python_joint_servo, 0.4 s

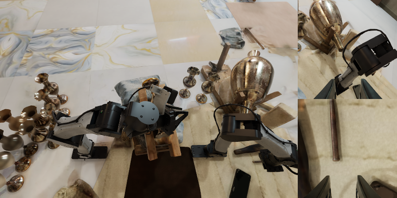R joints -110 76 49 -48 -5 -19, -75 -603 99, 1 -26 -96, -100 0 -1, 28. L joints -96 99 131 -53 -29 -43, 32 -100 495, 39 -87 -30, -70 -49 52, 26. Camera -183 14 942, 51 -1 -86, -1 -100 1
right.servo_j([-1.921, 1.332, 0.860, -0.846, -0.095, -0.333])
right.gripper.move(0.028)
left.servo_j([-1.684, 1.730, 2.295, -0.920, -0.503, -0.750])
left.gripper.move(0.026)

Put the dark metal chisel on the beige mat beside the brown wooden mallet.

finish()
